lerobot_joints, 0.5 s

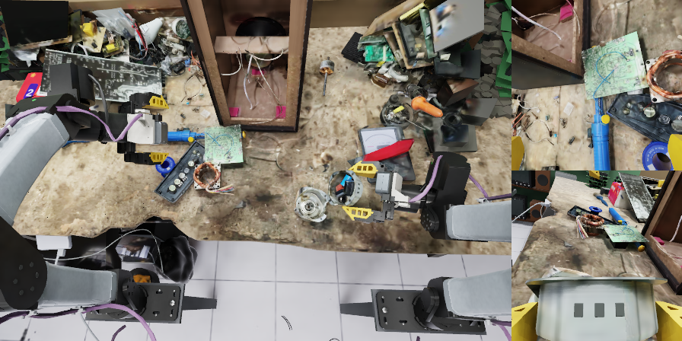R joints -3 92 15 35 -78 -54, 234 -159 100, 21 97 -14, 96 -17 24, 71. L joints 8 89 66 -46 42 102, 344 246 170, 35 -62 -70, -88 3 -47, 92. Camera 0 -6 726, 41 7 -91, 3 -100 -7
{"right_j1.pos": -3.2, "right_j2.pos": 91.6, "right_j3.pos": 15.2, "right_j4.pos": 35.4, "right_j5.pos": -77.8, "right_j6.pos": -54.4, "right_grip.pos": 77, "left_j1.pos": 7.9, "left_j2.pos": 88.9, "left_j3.pos": 65.6, "left_j4.pos": -46.4, "left_j5.pos": 41.7, "left_j6.pos": 101.9, "left_grip.pos": 99}

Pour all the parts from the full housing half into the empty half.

{"right_j1.pos": -8.9, "right_j2.pos": 95.3, "right_j3.pos": 12.5, "right_j4.pos": 30.4, "right_j5.pos": -81.9, "right_j6.pos": -64.1, "right_grip.pos": 65, "left_j1.pos": 10.2, "left_j2.pos": 90.3, "left_j3.pos": 62.7, "left_j4.pos": -46.2, "left_j5.pos": 44.1, "left_j6.pos": 101.8, "left_grip.pos": 100}
